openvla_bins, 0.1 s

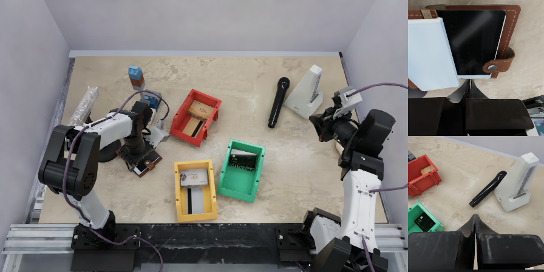R 318 -54 865, -41 -63 66, 90 -36 22, 0. L -243 104 1014, -2 51 86, 72 61 -34, 0. Camera 958, 0 -48 -88

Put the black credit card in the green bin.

128 128 128 128 128 128 0 130 127 129 129 129 127 0
